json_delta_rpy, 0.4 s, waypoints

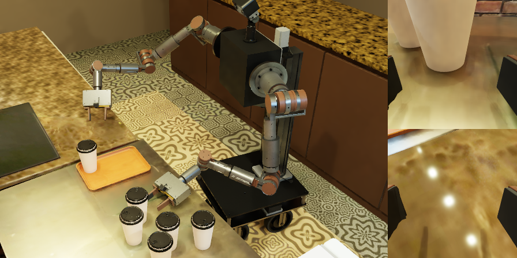R 807 -233 94, 23 66 -71, 95 -32 1, 72. L 710 414 38, 92 33 -19, 33 -94 0, 72. Base. Camera 1062 1734 1338, -31 -77 -56, -93 37 0

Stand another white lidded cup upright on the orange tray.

{"right": {"position": {"x": 0.1, "y": 0.1, "z": 0.1}}, "left": {"position": {"x": 7.5, "y": 7.0, "z": -0.4}, "rotation": {"roll": 0.3, "pitch": -0.1, "yaw": 0.3}}, "base": {"forward": 0.0, "left": 0.0, "turn_left": 0.1}}
